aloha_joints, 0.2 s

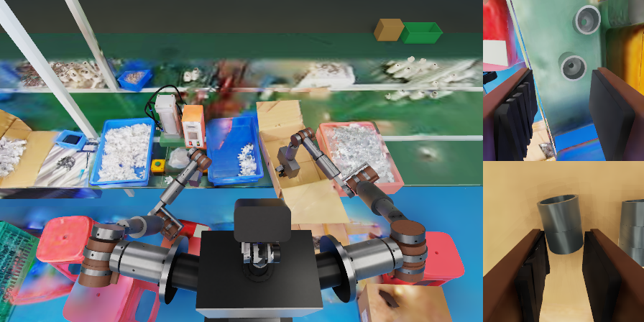R joints -41 78 58 -56 35 95 -80, 548 -199 34, -1 4 -100, 93 36 1, 20. L joints -115 -95 118 -91 -2 110 -121, 508 255 54, 13 4 -99, 98 -18 12, 31. Camera -189 49 1273, 55 -1 -84, -1 -100 1
[-2.010, -1.654, 2.063, -1.589, -0.042, 1.924, -2.120, 0.43, -0.710, 1.365, 1.017, -0.986, 0.606, 1.666, -1.392, 0.28]

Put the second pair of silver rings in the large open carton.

[-2.005, -1.638, 2.060, -1.572, -0.048, 1.885, -2.110, 0.42, -0.706, 1.371, 1.014, -0.980, 0.598, 1.669, -1.390, 0.49]
